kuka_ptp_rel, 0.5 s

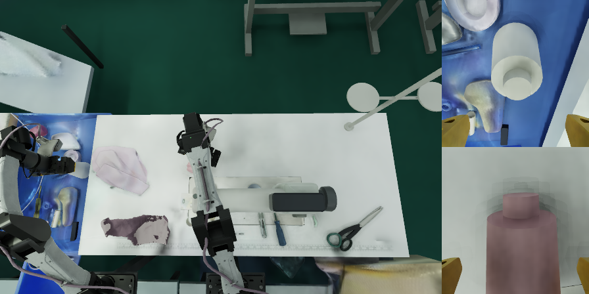R joints 14 139 124 -72 -4 35, 467 -99 44, 3 8 -100, -35 -93 -9, 92. L joints 25 140 128 -83 0 21, 410 425 57, -8 -3 -100, 9 -100 2, 73. Camera 296 -202 928, 22 3 -98, 0 -100 -3

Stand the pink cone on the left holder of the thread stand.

R: PTP_REL {A1 0.06, A2 0.26, A3 -2.21, A4 2.67, A5 0.04, A6 0.00}
L: PTP_REL {A1 0.04, A2 -0.26, A3 0.12, A4 -0.17, A5 0.03, A6 0.15}
L: GRIP(73.7)
